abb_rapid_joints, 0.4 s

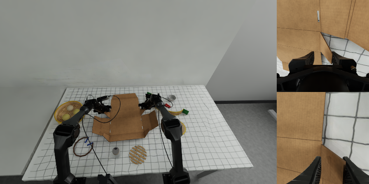R joints 8 131 -109 21 54 -3, 516 -149 51, 27 33 -91, 13 -94 -30, 26. L joints -12 122 -96 -17 47 -7, 491 162 57, 31 -27 -91, -4 95 -30, 43. Camera -94 -61 910, 68 -4 -73, -4 -100 2
T_ROB_R: MoveAbsJ [8.1,130.8,-109.1,20.7,54.3,-3.4], vmax, fine, tool0;
T_ROB_R: g_MoveTo 26.1;
T_ROB_L: MoveAbsJ [-12.1,122.0,-95.7,-17.0,46.8,-6.5], vmax, fine, tool0;
T_ROB_L: g_MoveTo 43.5;

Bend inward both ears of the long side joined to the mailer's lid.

T_ROB_R: MoveAbsJ [9.5,130.1,-110.4,19.2,56.2,-0.8], vmax, fine, tool0;
T_ROB_R: g_MoveTo 8.5;
T_ROB_L: MoveAbsJ [-14.4,122.1,-98.5,-14.2,49.6,-10.1], vmax, fine, tool0;
T_ROB_L: g_MoveTo 43.7;
